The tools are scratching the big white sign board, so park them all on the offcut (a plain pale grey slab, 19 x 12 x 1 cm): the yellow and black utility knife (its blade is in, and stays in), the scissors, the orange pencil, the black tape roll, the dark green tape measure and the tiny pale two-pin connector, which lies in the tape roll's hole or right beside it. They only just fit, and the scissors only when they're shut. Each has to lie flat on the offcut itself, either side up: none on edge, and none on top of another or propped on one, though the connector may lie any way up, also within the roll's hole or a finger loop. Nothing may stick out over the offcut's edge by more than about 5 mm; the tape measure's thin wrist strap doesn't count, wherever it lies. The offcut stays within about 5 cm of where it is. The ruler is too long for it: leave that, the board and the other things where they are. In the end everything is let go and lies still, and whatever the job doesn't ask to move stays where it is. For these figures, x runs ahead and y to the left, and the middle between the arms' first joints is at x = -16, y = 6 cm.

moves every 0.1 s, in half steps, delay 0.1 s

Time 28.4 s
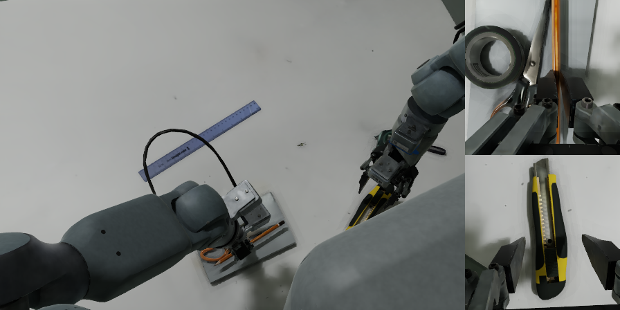C561 R573765374480594474423502564056e622612383 L507771352526595520555502417006e439641289

R499518497500498500500 L506516496
R496516498 L502514496
R497516501 L501512498
R497514501 L499512497
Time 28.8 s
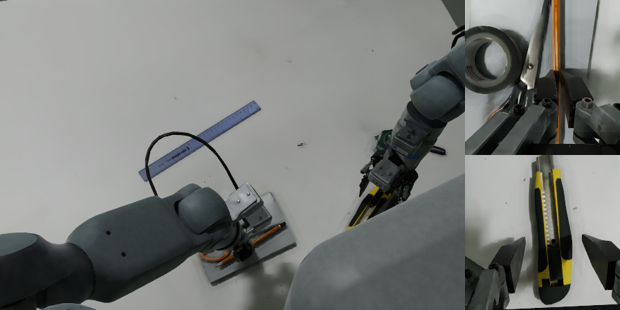C561 R574769373480594473423502564056e620615383 L508773352526595520555502417006e440642289

R495508502 L502508496e502492514
R493508501 L498504499e501488518
R493512501 L496500505
R496514500 L495500506
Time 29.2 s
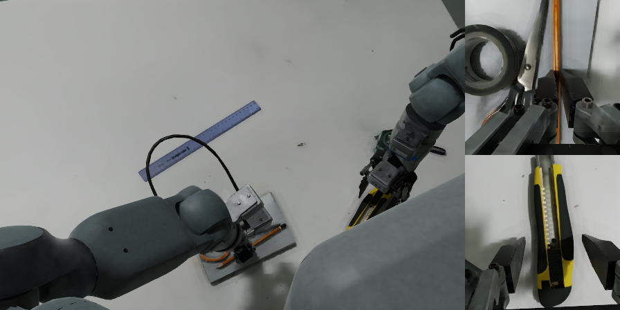C561 R574771373481594473423502563056e619616383 L508774352526595519555502417006e441641291

R496514500 L497500505
R495508502499500502466 L498500504
R493502501499500502466
R495500502500500500475
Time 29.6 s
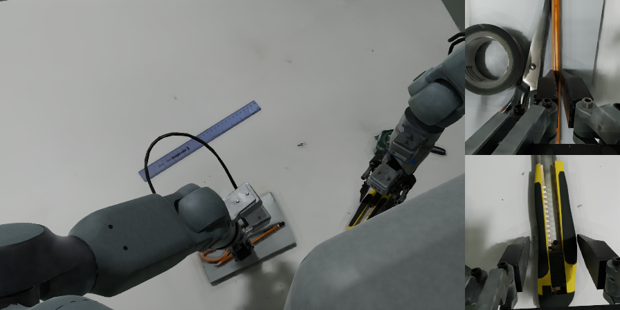C561 R574773373480594473423502563041e618618383 L507774353526595520555502417006e441641292

R496500500500500500487
R496500500500500500487
R496500500500500500487
R496500500
hold
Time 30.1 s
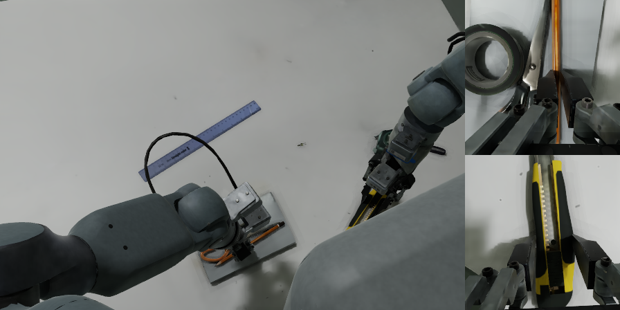C561 R574773373480594473423502563035e618618383 L507774353526595520555502417006e441641292

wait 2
L500500500500502500514
L500500500500502500508
L500500500502500501506
hold
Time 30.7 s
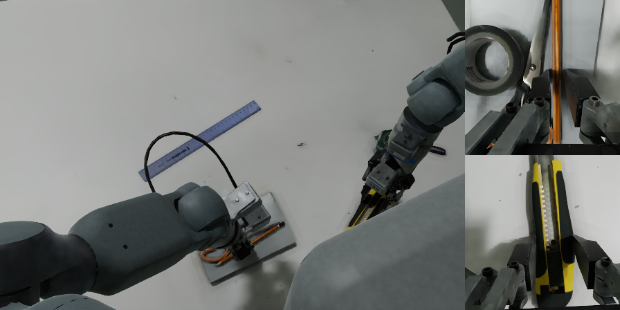C561 R574773373480594473423502563035e618618383 L507774353526595520555502416014e441641292

L502502496
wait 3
L499500497
L499498497
R500498500 L499494497
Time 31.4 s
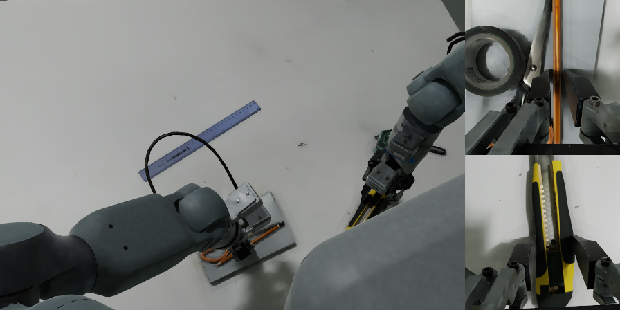C561 R574773373480594473423502563035e618618383 L507774353526595520555503416014e441641292

R500496500 L500490500
R498476499500502500490 L500484504
R496458500500506500490 L501478507e491480511
R476454491500510500490 L501470507e488474512
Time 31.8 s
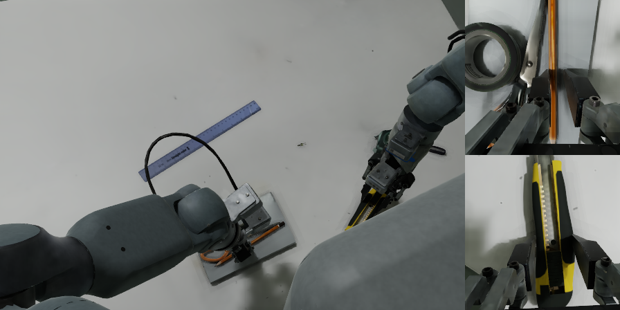C561 R573770373480594473423502564035e619616383 L507773352525595519555502417014e440640291

R457458478500510500490 L502466505
R440466468499510502490 L495448502500496500500
R436474471499512502490e505502498 L489432499500490500500
R452484476499508502490e506508496 L495440506503492499500
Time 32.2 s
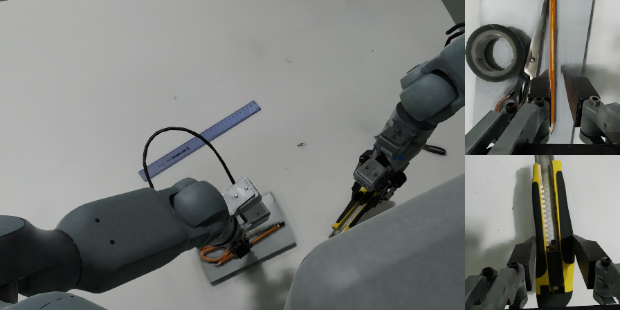C561 R567764371479595475428502570035e621612384 L506767352525595519556502417014e437636292

R453492474498508504490 L484452497500490500518
R452498476499510502490 L458456485499486502518e466458478
R446498473499508502490 L450456488501486503514e466452478
R442498473499508502490 L449462485499488502519
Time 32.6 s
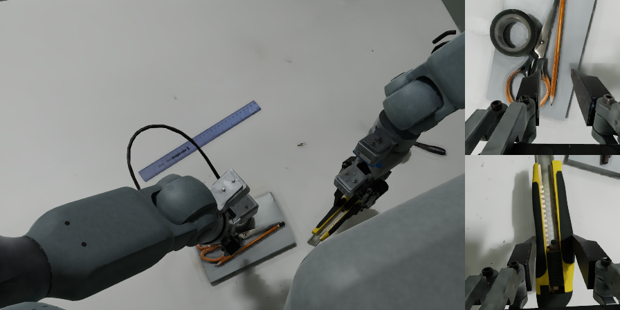C561 R555762365476594477434502575035e620614383 L499757349522595521565502424030e430629285

R444500474500510500490 L446468478498486499516
R444498474500510500490 L441472479499486502511
R444498474499508502490e489524495 L444470483501486503517
R444498474501510503490e490528493 L445468486500484500515e477456469
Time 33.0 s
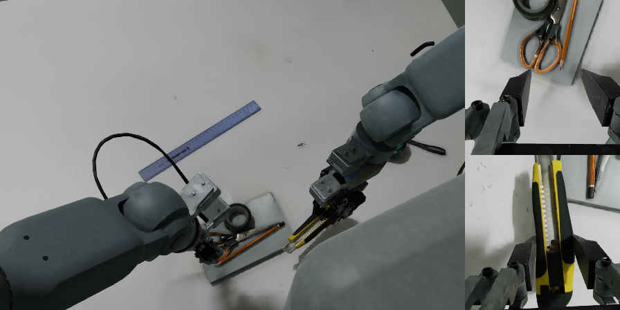C561 R546762361475594478439502579035e615617384 L489752345519596521571502430046e425623278

R446498473499510502490 L443472485500484500511e479454475
R443498471499508502490 L441472484501486503518
R443500476502510501490 L440472477499486502515
R447500476500508500490 L446472479499486502511
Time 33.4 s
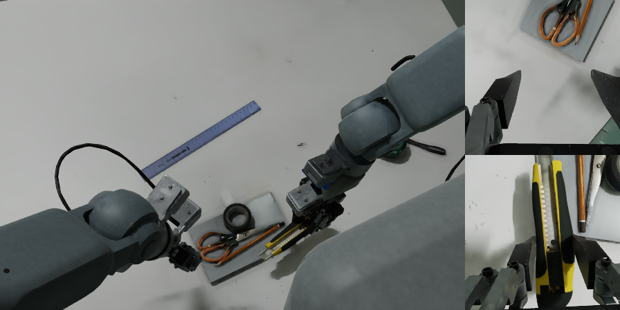C561 R534762356473594481445502584035e611623383 L475746340515596523579502439069e420615270

R450502475499508502490 L445472481499486502518
R453504483501508503490e483528490 L450472484499488502515e488462473
R463506485500508500490 L455474488499488502511e491462481
R472504489 L466480493499492502500
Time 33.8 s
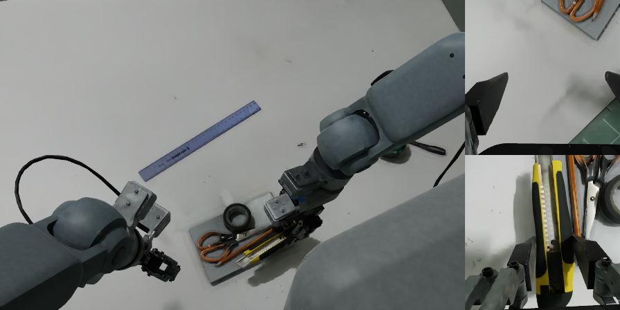C561 R524762351472594482450502587035e607628381 L464742335512597523585502447089e417609262

R477508494502504501490 L472486494500494500511
R484510497 L477488494500494500511
R487510494500504500490 L480488495500494500508
R487508499 L486490496e497478503
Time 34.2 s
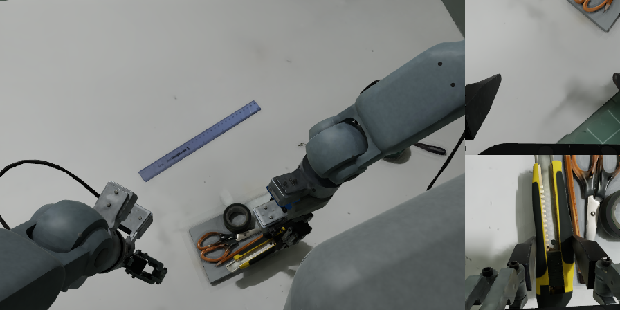C561 R520764349472594483452502588035e604630380 L459740333510597523587502451098e417605259

R489508499 L487490499500498500500e497476507
R489506499502502501490 L487490499499498502500
R491506500e483498503 L491490500
R490506498500502500490e481496502 L488492497500496500500
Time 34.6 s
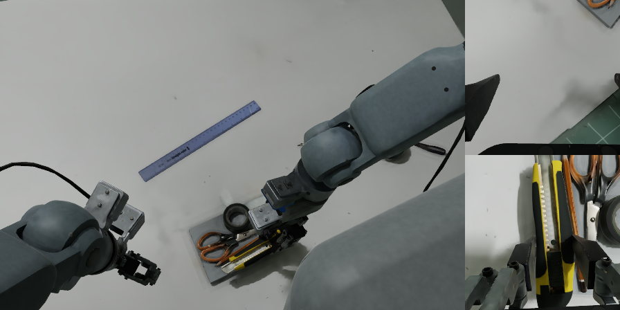C561 R518765349471594483454502589035e603632379 L456738332509597522588502453101e416602259

R495504502 L492494498
R497502505 L497496501e499484511
L500496504e498484514
L500496504
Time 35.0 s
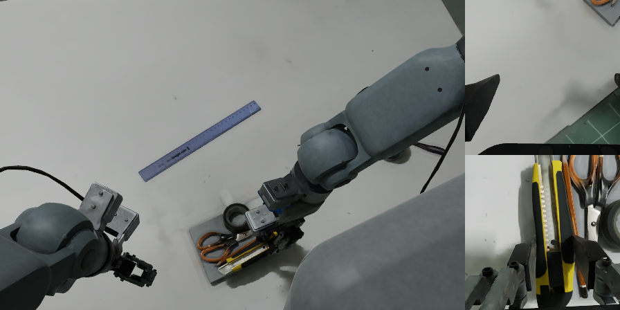C561 R517766348471594483455502589035e600632380 L455738331509597522589502455101e416601258

L500496504
L502496505
L501498503
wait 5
R498508499
R498514499
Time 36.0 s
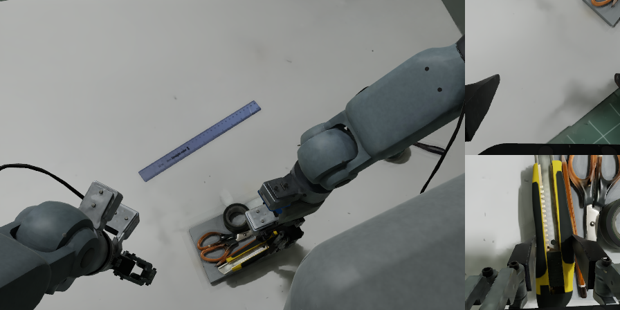C561 R517766349471594484455502589035e600632380 L454737331509597522589502455101e416600259

R501512498
R503510499
R503510499
R503512497
